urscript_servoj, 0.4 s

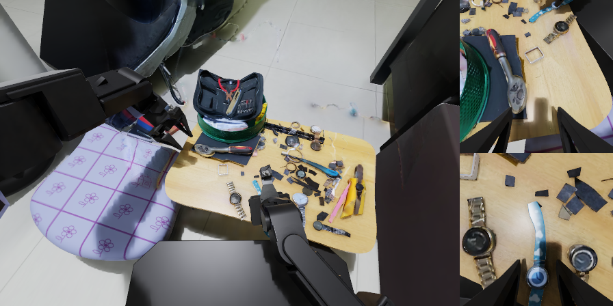R joints 10 7 37 -102 1 -29 61, 394 -67 32, 47 7 -88, 15 -99 1, 39. L joints 60 -25 -82 46 -29 -67 55, 569 166 91, -32 -62 -72, -89 46 0, 51. Torso joints 256. Base. Camera 218 27 612, 51 0 -86, -1 -100 0
servoj([0.1768, 0.1218, 0.6371, -1.7819, 0.0141, -0.4978, 1.0718]) # right
rq_move(156) # right
servoj([1.0392, -0.4369, -1.4292, 0.8064, -0.5046, -1.1690, 0.9575]) # left
rq_move(125) # left
set_torso([0.256])
set_base([0.000, 0.000, 0.0000])

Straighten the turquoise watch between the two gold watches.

servoj([0.1768, 0.1135, 0.6306, -1.7386, -0.0042, -0.4978, 1.0350]) # right
rq_move(169) # right
rq_move(122) # left
set_base([0.000, 0.000, -0.0001])
